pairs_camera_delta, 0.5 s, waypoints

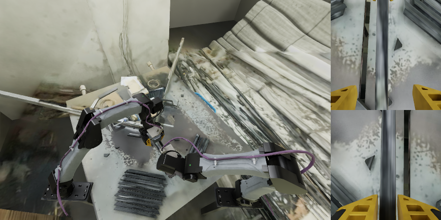R 19 256 720, -29 17 94, 84 -43 33, 15. L -53 162 774, 30 90 32, -83 41 -37, 53. Camera 804, 1 -62 -78

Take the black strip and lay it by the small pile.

R: position x=-7 y=-9 z=-7 rotation rx=+1.5 ry=-1.7 rz=+0.7 grip=-15 | L: position x=-8 y=-21 z=-14 rotation rx=+1.5 ry=-0.1 rz=+0.7 grip=+1
